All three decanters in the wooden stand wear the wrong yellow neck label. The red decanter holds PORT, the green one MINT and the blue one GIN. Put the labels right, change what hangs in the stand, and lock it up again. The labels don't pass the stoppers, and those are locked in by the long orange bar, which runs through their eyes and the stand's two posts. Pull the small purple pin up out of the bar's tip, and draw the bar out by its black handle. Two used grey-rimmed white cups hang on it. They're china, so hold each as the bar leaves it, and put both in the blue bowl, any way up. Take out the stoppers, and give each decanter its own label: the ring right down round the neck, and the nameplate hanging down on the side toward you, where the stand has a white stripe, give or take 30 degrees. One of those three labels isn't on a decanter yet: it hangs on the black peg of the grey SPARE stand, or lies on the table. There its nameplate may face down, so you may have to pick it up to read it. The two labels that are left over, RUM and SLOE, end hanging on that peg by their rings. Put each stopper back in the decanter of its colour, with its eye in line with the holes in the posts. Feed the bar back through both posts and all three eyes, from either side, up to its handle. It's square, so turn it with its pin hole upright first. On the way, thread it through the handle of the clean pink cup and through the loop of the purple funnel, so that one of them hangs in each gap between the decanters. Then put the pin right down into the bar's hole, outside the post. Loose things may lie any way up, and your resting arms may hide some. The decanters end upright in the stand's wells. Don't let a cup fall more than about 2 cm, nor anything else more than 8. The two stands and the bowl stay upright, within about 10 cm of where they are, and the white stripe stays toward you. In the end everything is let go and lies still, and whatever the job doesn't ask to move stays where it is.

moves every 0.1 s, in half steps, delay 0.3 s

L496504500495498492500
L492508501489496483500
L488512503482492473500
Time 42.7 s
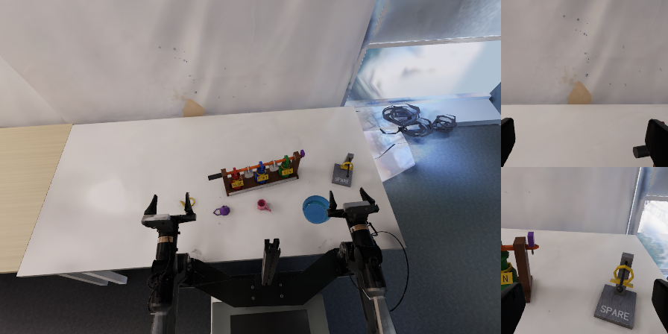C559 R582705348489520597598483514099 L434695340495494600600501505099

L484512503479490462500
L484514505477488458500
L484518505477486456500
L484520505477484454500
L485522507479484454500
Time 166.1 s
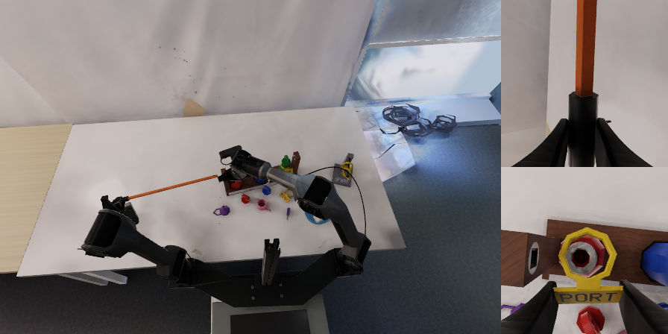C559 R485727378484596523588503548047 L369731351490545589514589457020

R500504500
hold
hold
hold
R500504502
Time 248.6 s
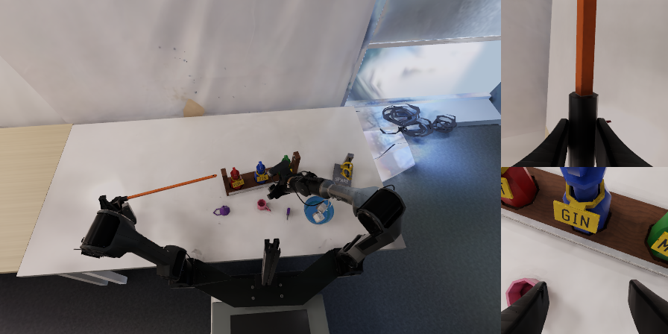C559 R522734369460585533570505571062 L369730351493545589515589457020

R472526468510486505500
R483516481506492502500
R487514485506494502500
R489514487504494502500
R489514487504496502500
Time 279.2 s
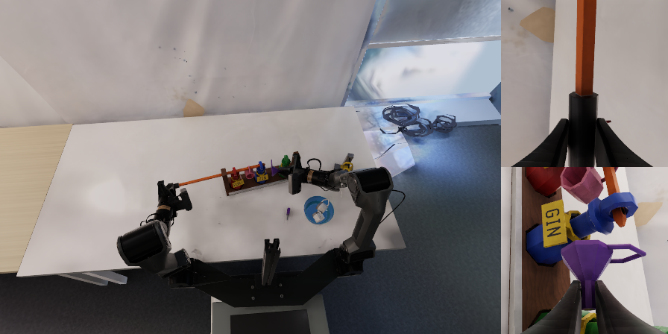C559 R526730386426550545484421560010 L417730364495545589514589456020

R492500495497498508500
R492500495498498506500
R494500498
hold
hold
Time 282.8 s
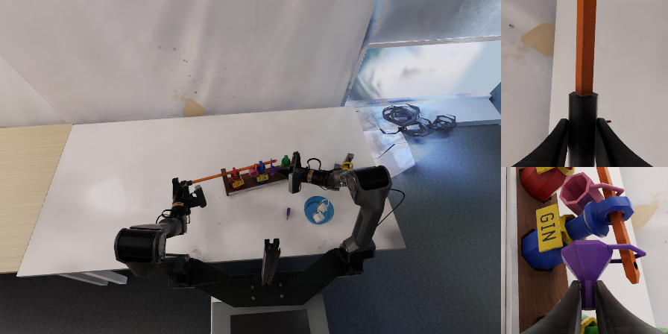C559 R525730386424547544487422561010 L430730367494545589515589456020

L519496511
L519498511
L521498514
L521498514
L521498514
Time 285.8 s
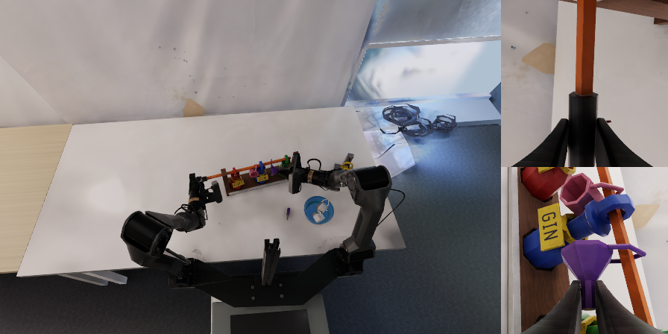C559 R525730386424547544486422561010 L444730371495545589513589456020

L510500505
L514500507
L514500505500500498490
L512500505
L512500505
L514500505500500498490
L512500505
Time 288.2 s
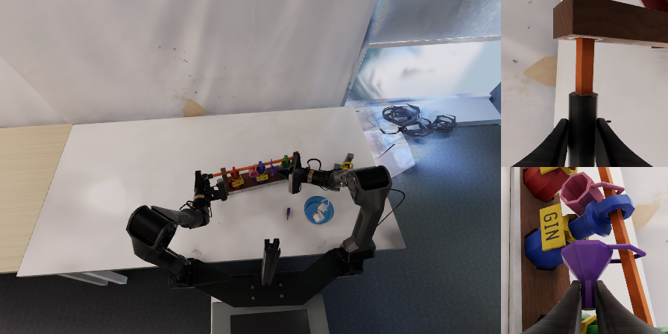C559 R525730386424547544486422561010 L450730375499544590512589457020

L483502491
L488502493
L492502495
L496502498
hold
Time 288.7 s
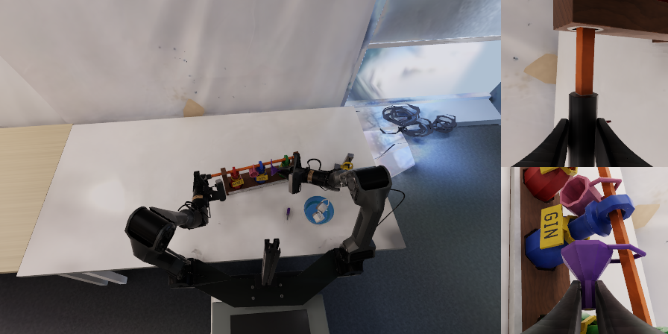C559 R525730386424547544486422561010 L448729374498544590512589457020

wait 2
R498500500496498500500 L504502500
L508502501
L514500503
L518500505
L520500506
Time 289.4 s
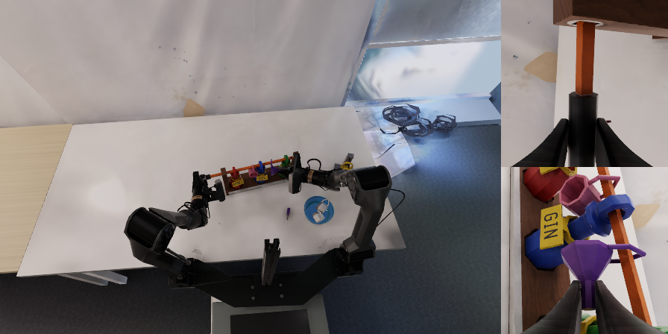C559 R525730386423547543487422562010 L448729374498544590512589457020

L523500508
L529500510
L531500510
L535500511500506496490
L535500511
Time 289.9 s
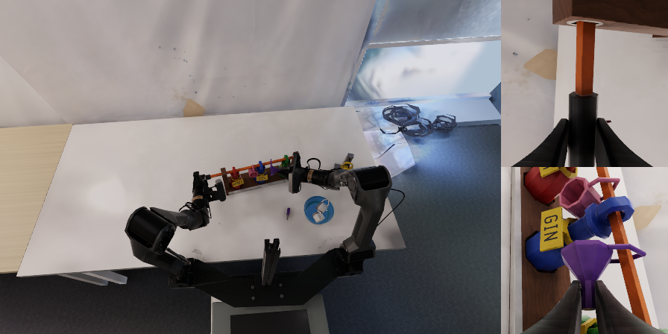C559 R525730386423548542486423562010 L448729373495544590512589457020

L531500508
L533500509
L535498511
L533498511
L535500511
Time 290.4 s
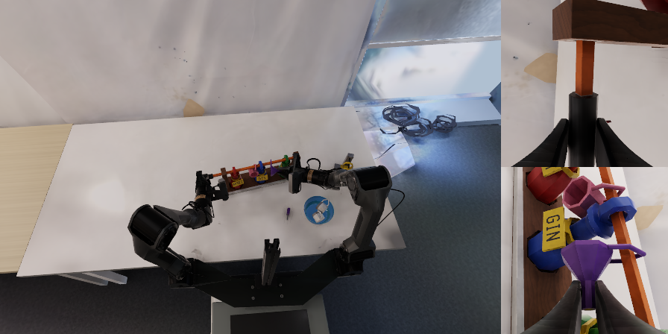C559 R525730386423548542486423562010 L450730374496544590513589457020

L535498509
L533498509
L533498509
L533498511
L531498508
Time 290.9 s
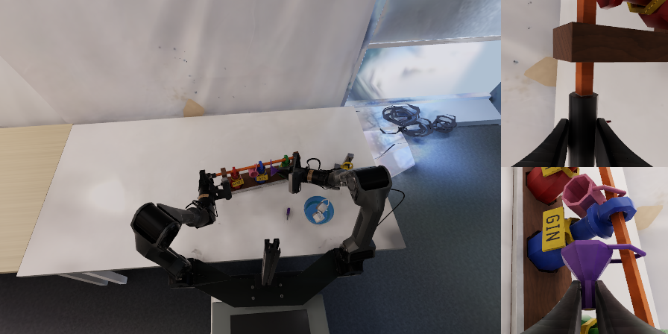C559 R525730386423548542486423562010 L453730375496544590512589457020

L531498508
L531498508
L527498508
L524498506
L520500506
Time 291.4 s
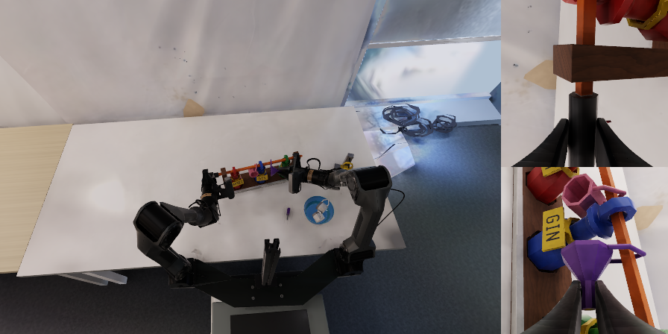C559 R525730386423548542486423562010 L456730376496544590512589457020

L520500506
L520498506
L520498506
L518500505
L514500503
L512498503
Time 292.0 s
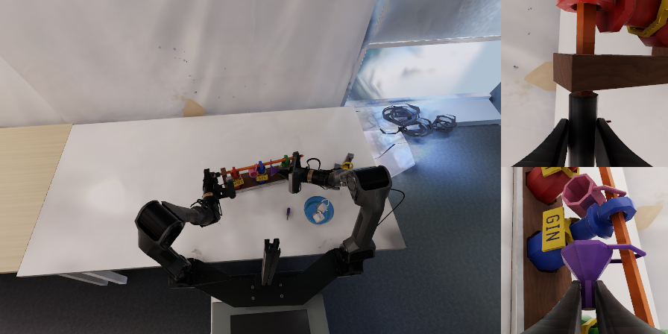C559 R525730386423548542486423562010 L457730376497544590512589457020

L510500503
L510500503
L510500503
L508498505
L508498505
L508498505
L508498505
L508498505
L508498505
L508498505
L508498505
L508498505
L508498505
L508498505
R500502500 L508498505
R500504500500500500518 L508498505
R498504500500500500518 L508498505
R500502500500500500511 L508498505
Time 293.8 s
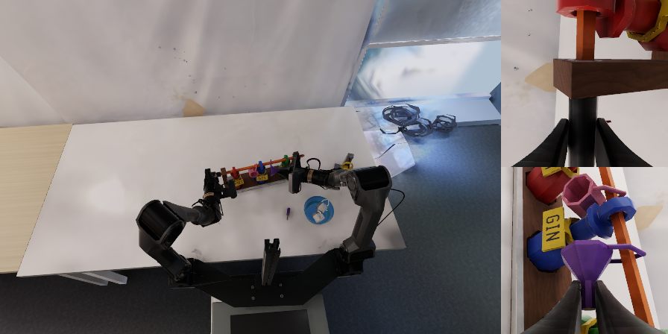C559 R525730386423548542486423562010 L458730376497544590512589457020

L508498505
L508498505
R498504498 L508498505
R498504498 L508498505
L508498505
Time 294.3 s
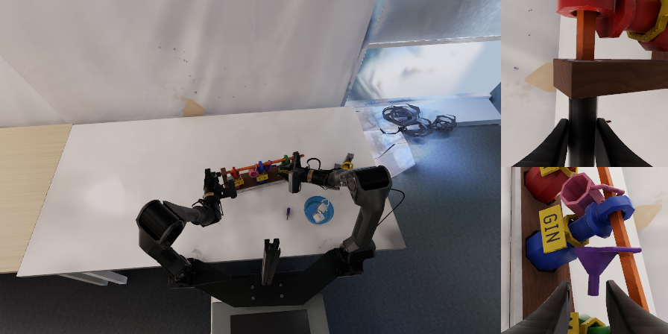C559 R525730386423548543486423562027 L458730376497544590512589457020

L508498505
L508498505
L508498505
L508498505
L508498505
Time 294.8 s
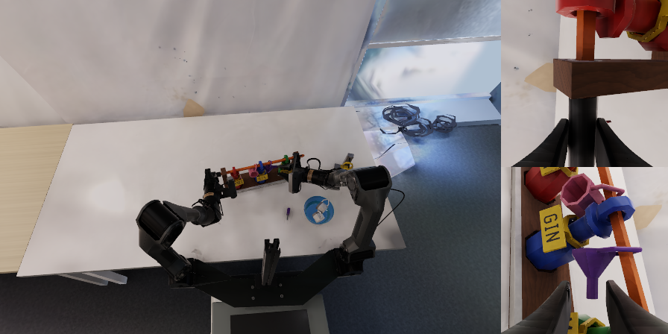C559 R525730386423548543486423562027 L458730376497544590512589457020

L508498505
L508498505
L508498505
L508498505
R513494493 L508498505500502498531
R523488488 L508498505500502498531
R532484480 L506498504500502498524
R536482477 L500502498498502502506
R534482477496502502500 L497500486
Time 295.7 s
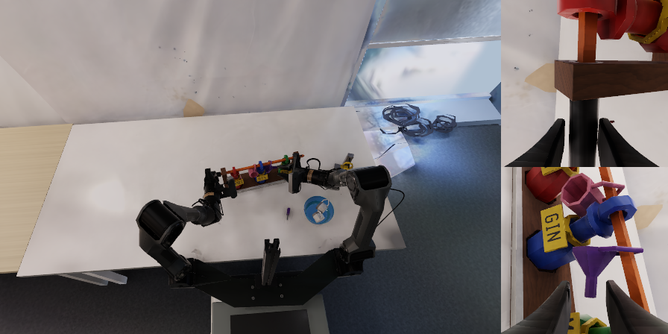C559 R525730386423548543486423562027 L458729377497543590513589457035

R532482476494508502500 L496492474
R525486482488520503500 L497486464
R521492486482528503500 L491486457
R519502491476538502500 L473492464
R515508493472542502500 L452498472
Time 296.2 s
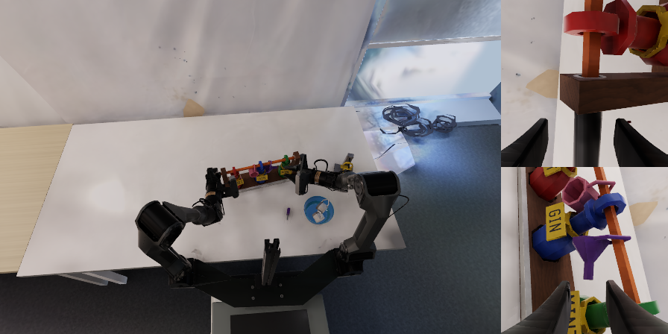C559 R531727383424548544488423563027 L461728376500543590513589457050

R513514491470544504500 L432500477
R513516489468544504500 L421502478
R513520487466544503511 L427502480
R513522485464542503511 L437502481
R513524483464540503506 L459502485
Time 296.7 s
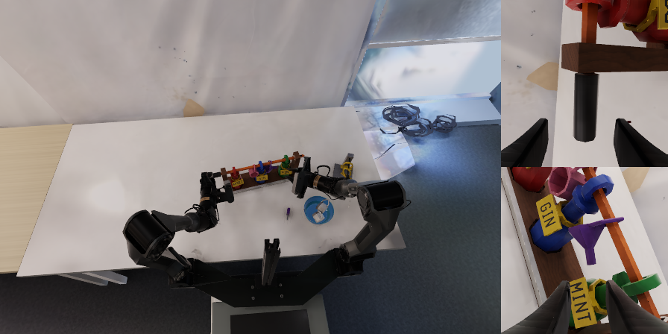C559 R534727381435554553506434575027 L455726371499544590513589457050

R514524479462540503500 L477502488
R512526477462540503500 L489502491
R510526477460538501500 L490502493
R508522479462538501500 L490502493
R505516482464538501500 L490502495
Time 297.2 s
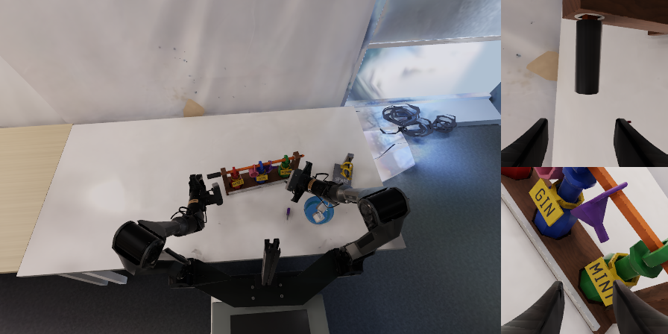C559 R535731378449566555529453584038 L446726369499544590513589457050

R505512482464540499500 L494500496
R505510482464540499500
R505508482466540497500
R506506480466540497500
R508504481468542496500
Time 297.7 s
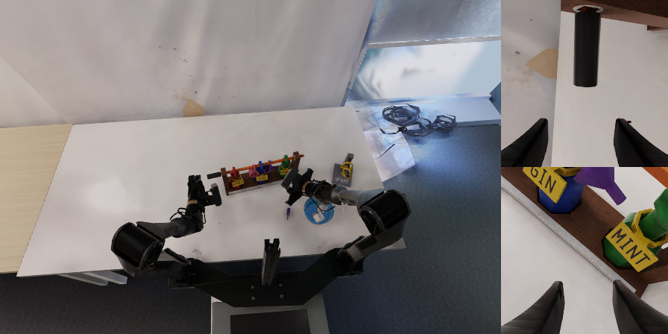C559 R536737374463580547550475583038 L445727368499544590513589457050

R510506481468540494500
R511508481468542494500
R512510479468542494500
R510510477468542494500
R510510475468544494500
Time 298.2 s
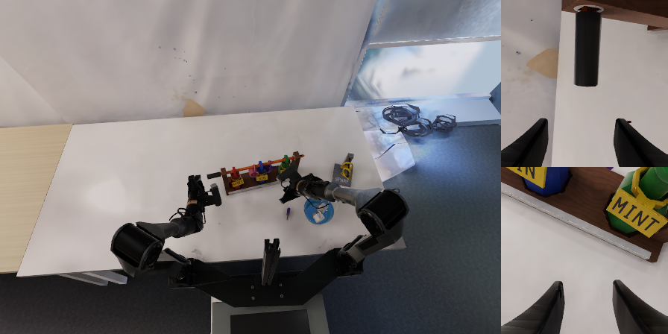C559 R537738371476590536571491570038 L445726368499544590513589457050

R510510475468542494500
R508510473466542493500
R506510470466542495500
R504510468466540495500
R503512466464540495500
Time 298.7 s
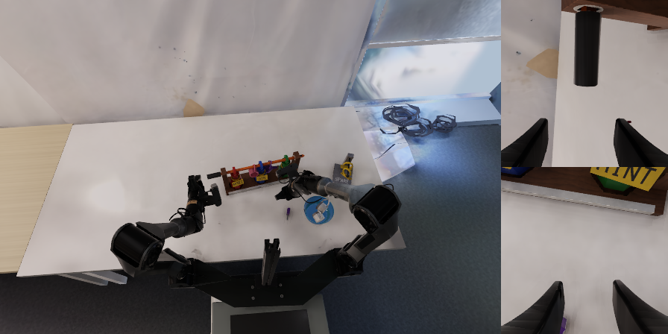C559 R538741367487597522588500548038 L445726368499544590513589457050

R501512466464540497500
R501510466464538497500
R502508470466534497500
R504506478474526498500
R504504480476524498500
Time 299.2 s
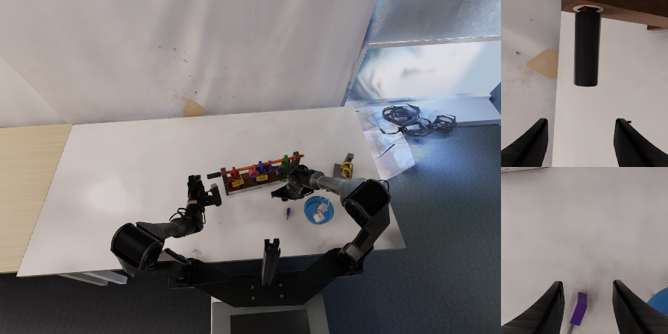C559 R537744361492600502597507523038 L445726368499544590513589457050

R504504480476526498500
R503502482474526498500
R504502480474526498500
R505500482474524496500
R507498486482518497500
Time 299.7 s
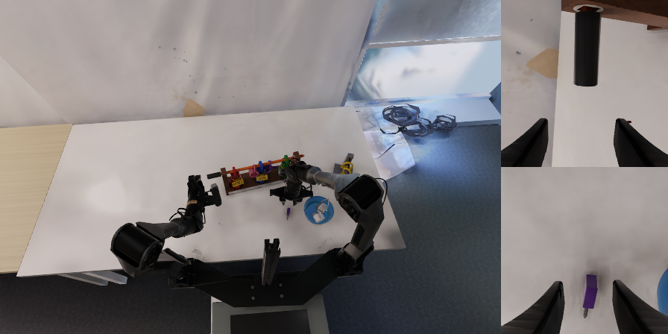C559 R537746356491599487599510503038 L445726368499544590513589457050

R507498490488510497500
R506496494494504498500
R506496496
R506496498
R508496499
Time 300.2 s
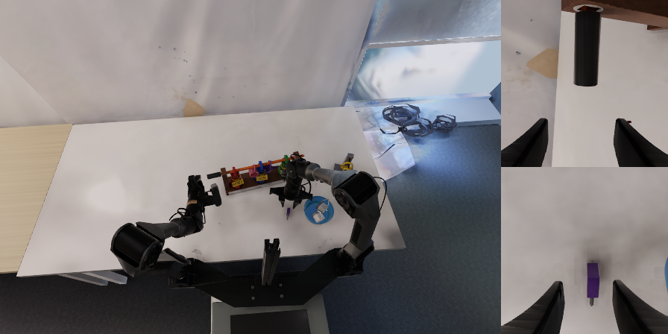C559 R536747354489597477599509490038 L445726368498544590513589457050

R506498498
R504500498
hold
hold
hold
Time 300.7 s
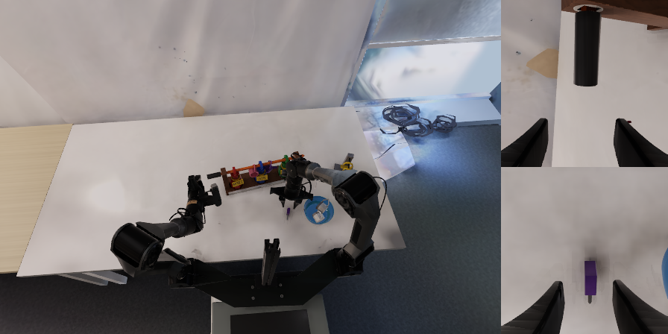C559 R537746354489596476599508489038 L445726368498544590513589457050

R500518496
R500534494500502500500
R501546492
R501548490
R499542490
R499526492
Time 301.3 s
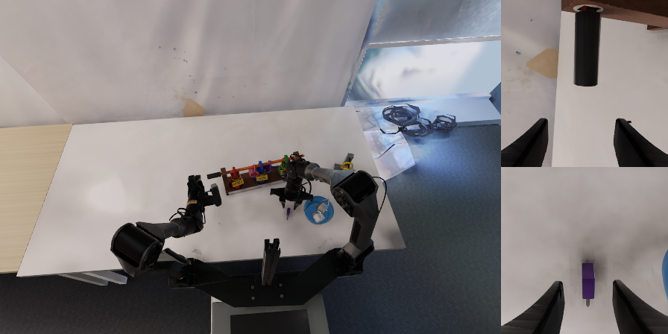C559 R537749353490596475599507489038 L445726368498544590513589457050

R498514494
R498508494502500502462
R498506494500500500462
R498506494500498500477
R498504496500498500491
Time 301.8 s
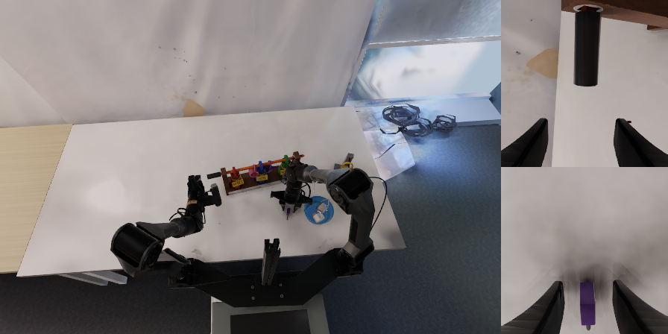C559 R538754353490596476599507486031 L445726368498544590513589457050

R500504496500498500491
R500504496500500500491
R502482494
R502462494
R500466498
R502474500
R500484504
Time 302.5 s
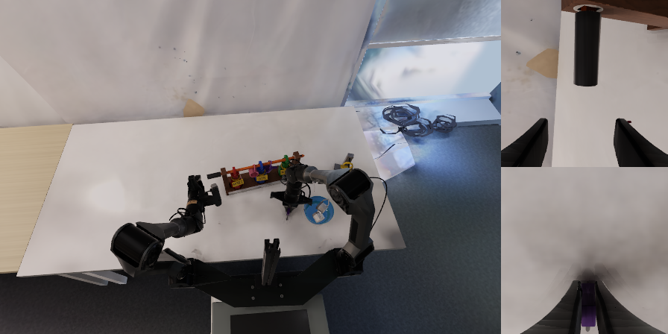C559 R538754352489597476599508487010 L445726368498544590513589457050

R497486508
R497486508
R497486508
R498488506
R500492506
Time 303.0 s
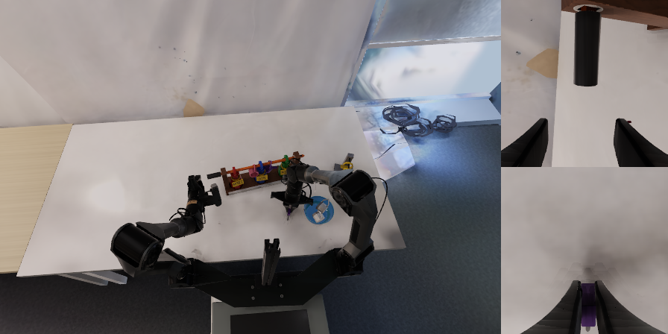C559 R538752351489596475599507487010 L445726368498544590513589457050

R500498504
R502500502
hold
hold
R505496508510496503491
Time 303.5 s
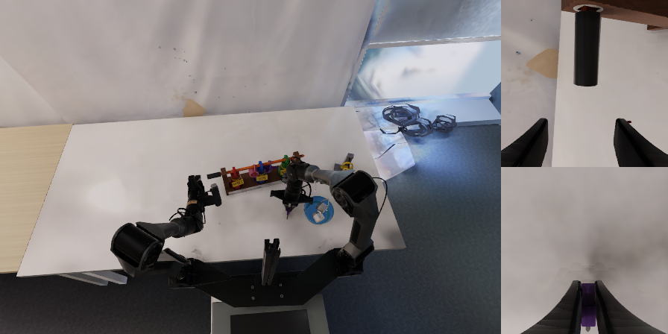C559 R537750352489596476599508487010 L445726368498544590513589457050

R509492519517496507491
R514488531531492510491
R521488540539490513491
R525486546543488515491
R526484548545486515491
R524482548545486513491
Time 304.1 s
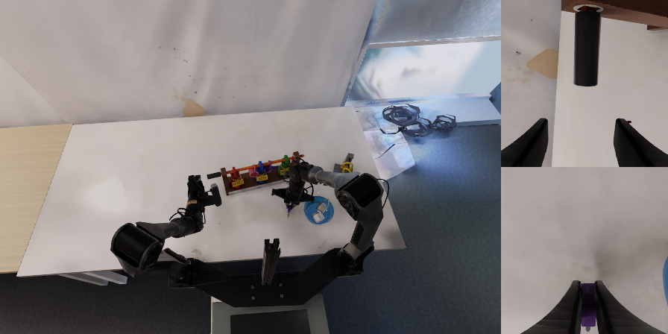C559 R538748354486598485599512490010 L445726368498544590513589457050

R524480548547486512491
R524480548547488512491
R524478548549488510491
R522476548550488508491
R522474548550490506491
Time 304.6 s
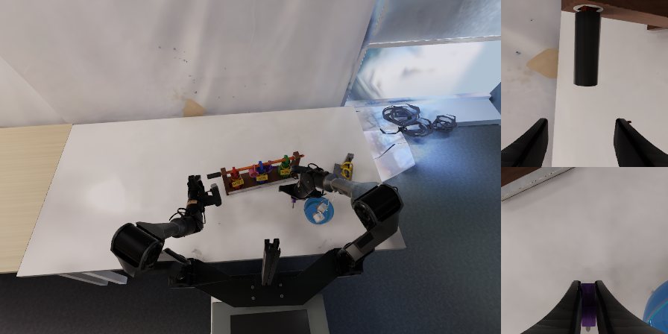C559 R543744363476596513597523504010 L445726368498544590513589457050

R520472548550490506491
R521470546552490504491
R519468544552490502491
R519466544552494502491
R517462543552494500491
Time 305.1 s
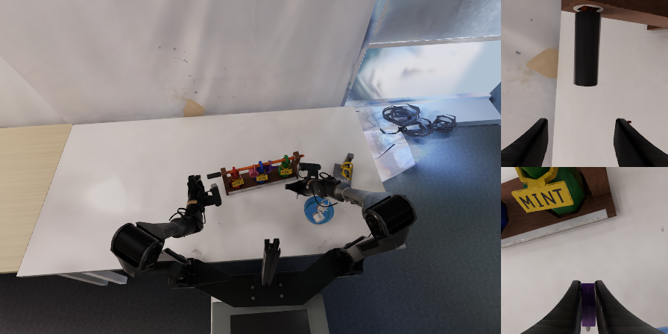C559 R547739371470586540595525518010 L445726368498544590513589457050

R519460544552498498491
R519458542552500498491
R519456540554500496491
R519456538552502496491
R519458536553504494491
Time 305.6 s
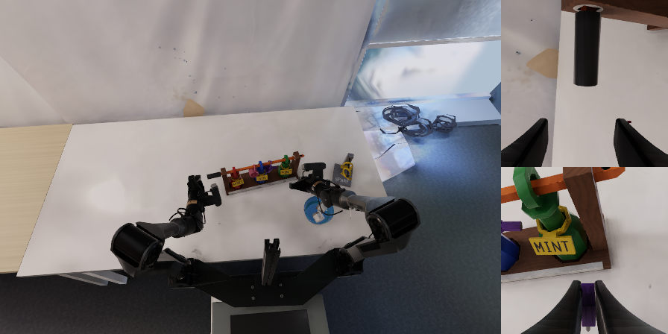C559 R550732378466568564593517531010 L445726368498544590513589457050

R520458532551504492491
R520456530551506492491
R516460525545506491491
R514464521541506493491
R511476511527504494491
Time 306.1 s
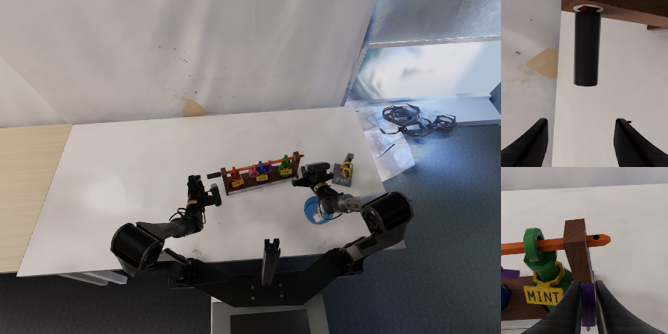C559 R553724385468543584594503535010 L445726368498544590513589457050

R510488505514504495491
R508496501506502496491
R508502499
R508502499
R508502499
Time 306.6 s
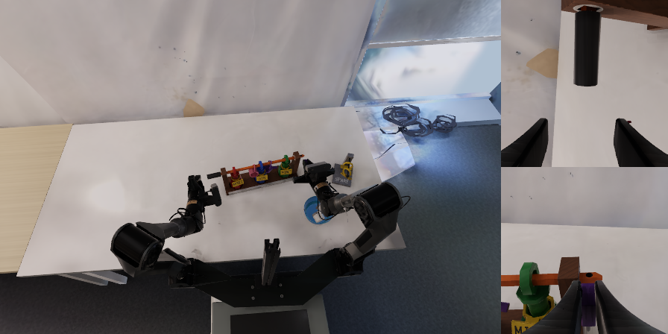C559 R553719388469527591594494533010 L445726368498544590513589457050

R506500498
R504500498
hold
hold
hold
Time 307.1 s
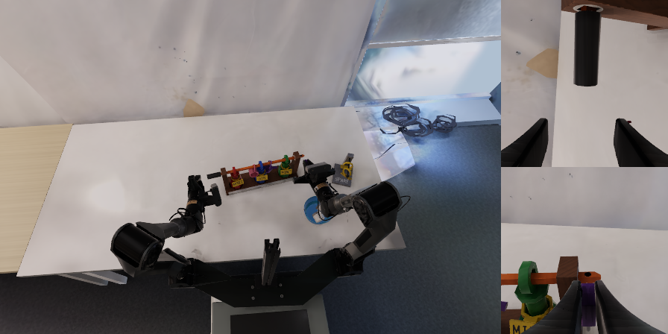C559 R554719388470527592594493533010 L445726368498544590513589457050

hold
R497490508
R495478518
R492462529
R491446539
R489446545
R488454547500500498491
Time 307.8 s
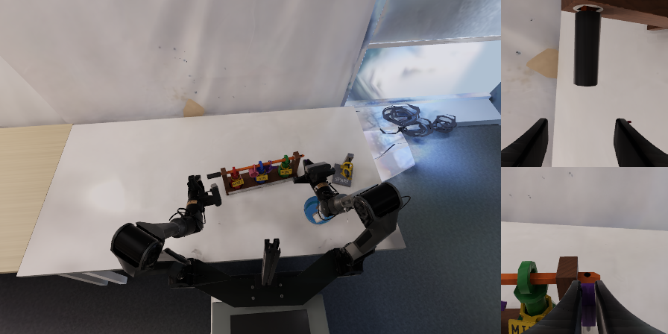C559 R554718388470527591594492533010 L445726368498544590513589457050

R491468541
R494478532
R496484526
R496490522
R497498516
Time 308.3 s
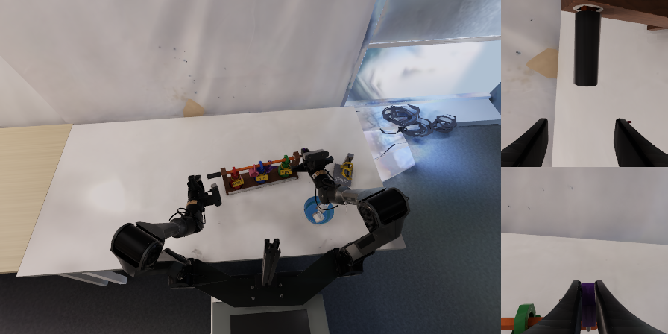C559 R551711396470527592594491533010 L445726368498544590513589457050

R497502510
R497504508
R498502506
R498496506
R498492506
